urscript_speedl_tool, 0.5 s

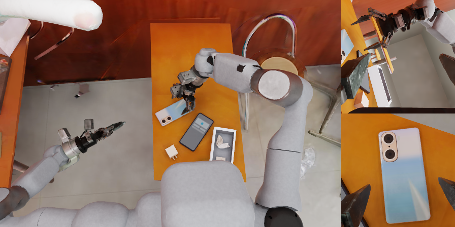R 13 1216 520, -36 91 -20, -48 0 88, 87. L -203 1108 403, 88 -14 44, 2 -94 -35, 86. Camera 1273, -1 93 37, 100 1 0

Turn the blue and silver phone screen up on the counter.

speedl(in_tool([0.002, 0.000, 0.004, 0.00, 0.01, 0.00]), a=5) # right
rq_move(1) # right
speedl(in_tool([0.000, 0.000, 0.000, 0.00, 0.00, 0.00]), a=5) # left
rq_move(3) # left
